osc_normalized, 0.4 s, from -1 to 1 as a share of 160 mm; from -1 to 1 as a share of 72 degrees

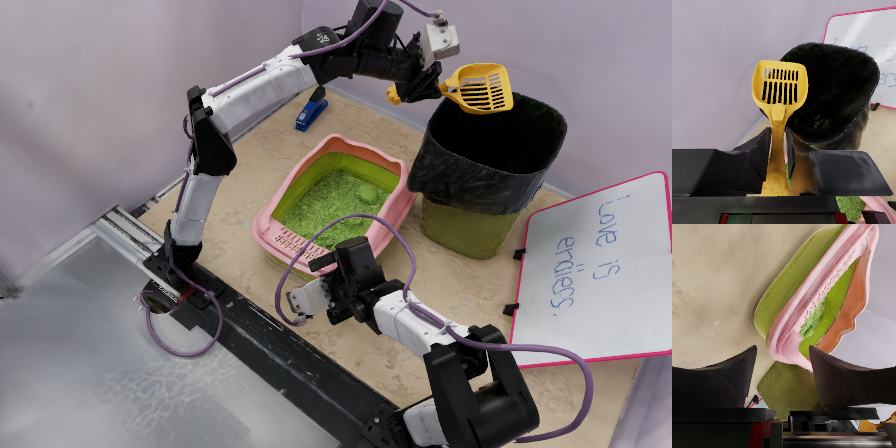R 185 -12 96, 28 66 -70, 28 64 72, 78. L 473 -4 377, 75 -56 -35, -66 -67 -34, 24. Camera -272 -337 938, 50 39 -78, 61 -79 0

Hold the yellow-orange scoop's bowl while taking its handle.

[-0.043, -0.142, 0.208, 0.045, 0.003, 0.020, -0.76, -0.152, 0.181, 0.068, -0.111, 0.062, 0.073, 0.99]
